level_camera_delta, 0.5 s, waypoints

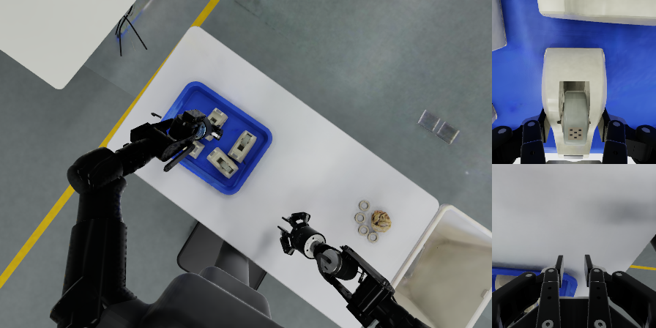R 124 874 -166, -37 91 19, -45 0 -90, 29. L -125 966 181, 19 94 27, -82 1 57, 49. Camera 1003, 0 100 3, 100 0 0

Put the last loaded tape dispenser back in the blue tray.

R500500500500500500501 L499503500500500500457
